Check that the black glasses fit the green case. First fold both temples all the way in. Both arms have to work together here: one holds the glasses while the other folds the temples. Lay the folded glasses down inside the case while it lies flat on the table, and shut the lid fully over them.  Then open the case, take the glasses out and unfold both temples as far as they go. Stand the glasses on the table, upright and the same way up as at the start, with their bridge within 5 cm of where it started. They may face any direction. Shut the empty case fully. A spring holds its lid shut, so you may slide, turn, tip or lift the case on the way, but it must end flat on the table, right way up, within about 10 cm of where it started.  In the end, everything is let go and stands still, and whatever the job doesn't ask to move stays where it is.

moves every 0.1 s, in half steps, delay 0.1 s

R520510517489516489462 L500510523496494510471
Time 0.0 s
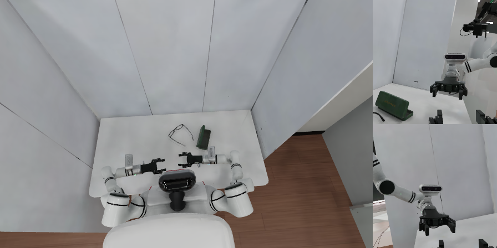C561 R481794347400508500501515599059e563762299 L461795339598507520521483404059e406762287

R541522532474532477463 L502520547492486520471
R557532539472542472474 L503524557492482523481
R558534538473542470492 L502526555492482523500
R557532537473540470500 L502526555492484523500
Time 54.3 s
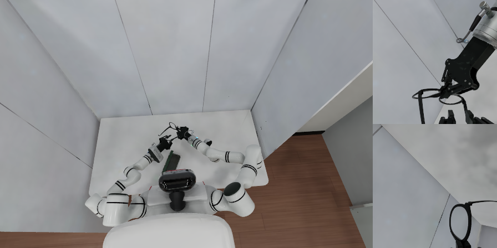C561 R478785397439540568447544427005e575729329 L469787382557530576551560438023e390755276

R492482514503492452500e431390555 L489458503523522562500
R494486509503496472500e465452521 L493458507523522562500
R497492503499500493500 L493464510521522561500
L500466517520522559500e497472571
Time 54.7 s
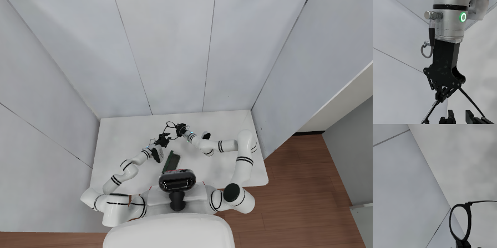C561 R477783399449554567463556426005e565711339 L467780382554543573512582444023e386750283

Re507518496 L504468521521520558500e507472578
Re510522493 L514468520521520558500
R501506499 L514466523523524562500
L509474517514514537500
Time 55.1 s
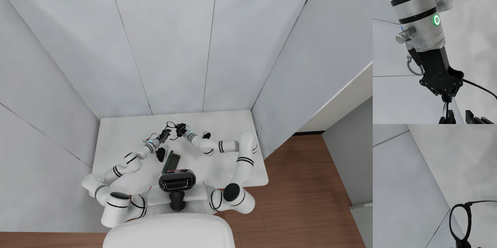C561 R477783399449555566463556426005e566713339 L468774386544553573468585457023e386744298

L504488507506504511500
hold
hold
hold
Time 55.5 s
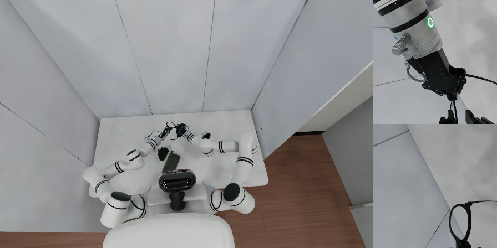C561 R476783399449554566464556426005e566713339 L468772387541554573457582462023e387740305

hold
hold
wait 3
L501506513
L503512523501502499500
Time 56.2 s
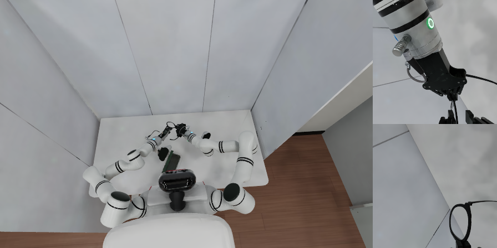C561 R477783399449555566463556426005e566713339 L468772388541554573457582463023e388740305

L503510517
L504510513
L504512513
L503510514
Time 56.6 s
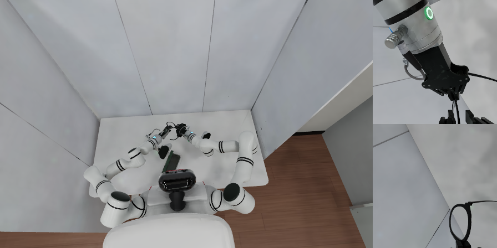C561 R477783399449555566463556426005e566713339 L469774391542554573458583463023e388740305

L504504510
L503504508
L506506508
L506506511
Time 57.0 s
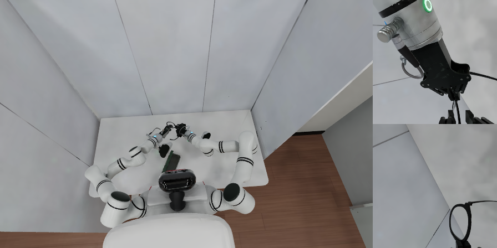C561 R477783399449555566463556426005e566713339 L469775393542554573458583463023e389740306

L506506511
L504502507
L501500501503500500477e504508496
L501500499503500500477e503508494
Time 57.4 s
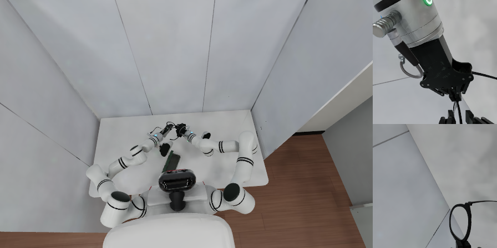C561 R477783399449555566463556426005e566713339 L470776395542553574458583464018e390741307

L499502499500500500487
hold
hold
hold
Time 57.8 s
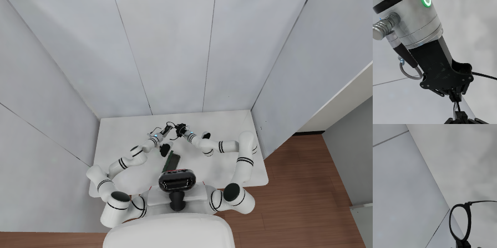C561 R476783399449555566463556426005e566713339 L470776395542553574458583464001e390741306

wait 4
R500500500500500500514
R500500500500500500511
R500500500500500500508
hold
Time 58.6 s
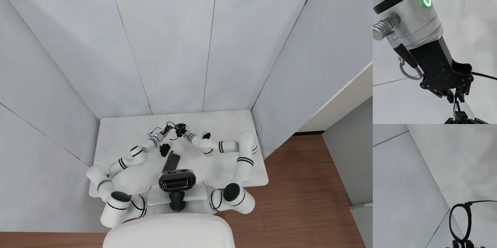C561 R476783399449555566463556426015e567713338 L470777395542553574458583464001e390741306

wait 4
R517486477
R532470453500498497500
R521504439499480479506 L494518509486486483500
R504544436497464463506e492462506 L490534516474472466500
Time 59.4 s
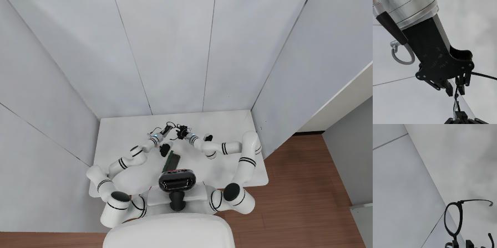C561 R480781392448557564468557424016e569710338 L470777395542554574460583462001e391742306

R487562428494456458505e469464514 L489544517469466460500
R481566425493454456500 L493546513467466459500
R481568425494454455500 L492544514469466458500
R477566424494452455500e405464519 L492546514469466458500
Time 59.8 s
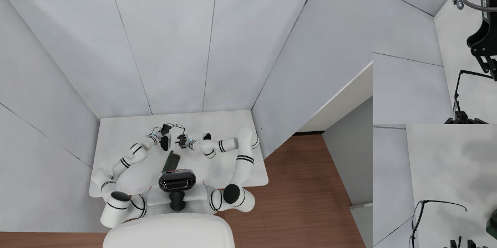C561 R479796376454577545517557420022e559701341 L466786400539558571499578437001e396748304

R476568422494450455500e408488513 L492546514467466459500
R477570418491454455500 L493546516466464458500
R480572415491454455500 L496540513472470463500e534522494
R481572417493454453500e392530492 L501532510479478470500e528518497
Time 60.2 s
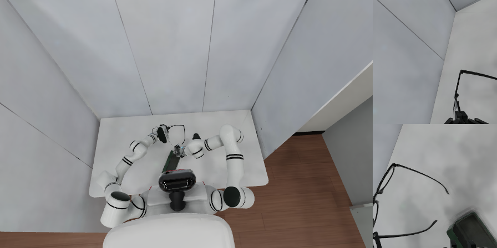C561 R476808364467590530556544430022e542698343 L463794403539562568532560427001e401752303

R484576417491456452500 L501532507480480472500
R481574411490456453500 L497532508480478472500
R483574412493454453500e391578456 L499538513476474468500
R487576411494454452500e398600438 L499548516472470463500
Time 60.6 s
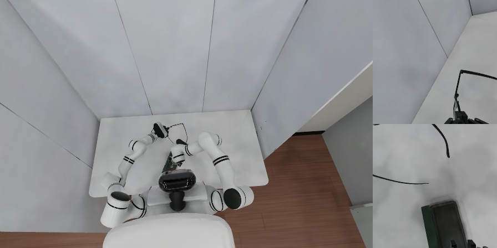C561 R473823350492598519587517453022e521706339 L462801405541564565554540426001e405754303

R493550436494474472500 L503550514474472466500
R500520463496492490500 L506548511479476470500
L511546508484482476500
Re514522503 L510546507489488483500
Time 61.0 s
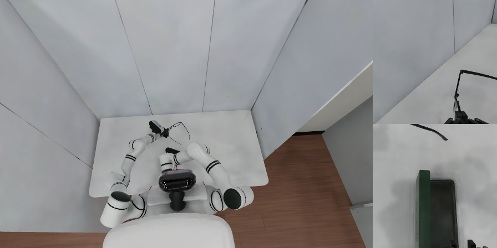C561 R472831340505598517595500467022e510717332 L461813408543566562575512435001e411755306

Re518528504 L517562506490490484500e521494518
R503502497 L518576507489488483500e534490525
L514546503491492489500
L514506503499496493500
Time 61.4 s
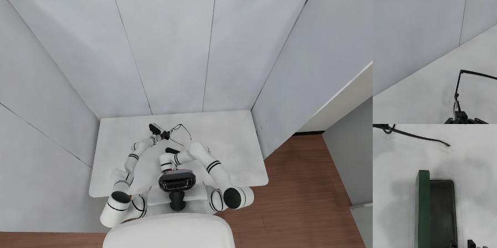C561 R472831340505599516595500468022e512720332 L462826408544567560580501440001e415754308

L507494504
hold
hold
hold
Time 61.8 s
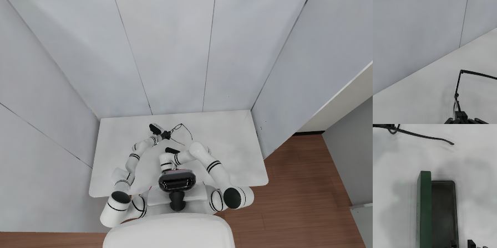C561 R472830340505598517595500468022e512720333 L463825409545566561580501439001e416754309

hold
hold
hold
R500522500 L500516500
R499542499 L500530500
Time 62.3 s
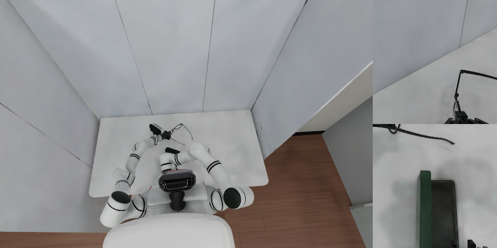C561 R472831340505598517595500468022e512721332 L463826409545565561580501440001e416754309

R500548497 L506526500
R499542496e506548483 L508512503
R500522497500502500478e507534490 L507502501500500500526
R503508497499502499478 L506500500499500501526
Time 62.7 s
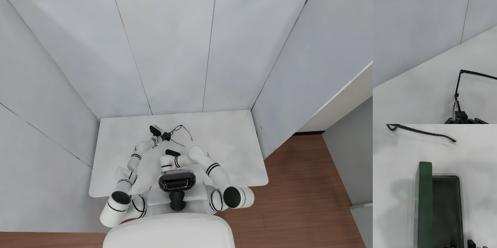C561 R472839340505598517595501468017e511727329 L463830409545565561580500440004e419753310

R501502501500502500488 L503500500500502500519
hold
hold
L504498501
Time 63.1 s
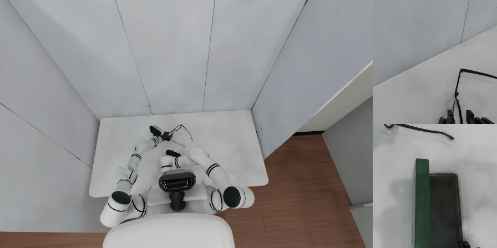C561 R472839340506598516594500467003e512729329 L463830409545566561580500440025e419753311

hold
hold
hold
L494476492
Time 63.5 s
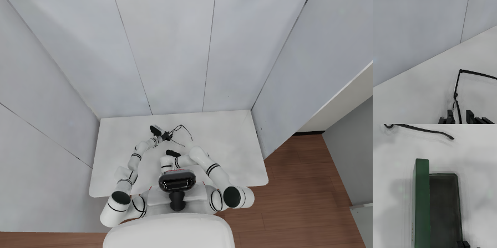C561 R472839340506598516594500467003e512729329 L463830409545566560580500440025e419753310

L489452483
R499476501 L465450468
R499452501 L450460453e422508448
R500460508e513486516 L453474456e436502456
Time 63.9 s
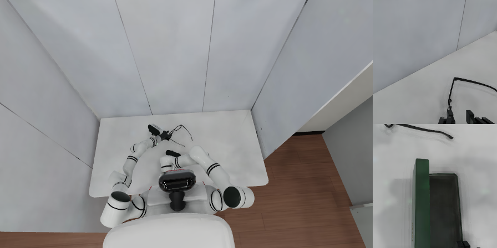C561 R472837339505599516595500467003e512728330 L462820405547565561580499440025e411755304

R501484513e511502506 L460486469
R504498504 L473490479
R500498500 L483494480
L484496484
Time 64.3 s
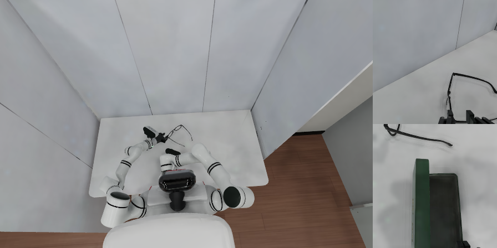C561 R472834340505598516595500467003e514727331 L457816399546565561580500440025e403756298

L484498487
L486496489
L489496489
L489498489
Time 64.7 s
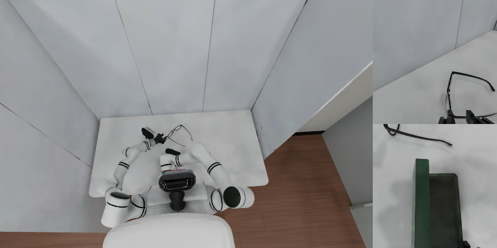C561 R472834340505599516594500467003e514727331 L455815397546565561580500440025e401756296

L490498490
L491502494
L494502497
L494504497
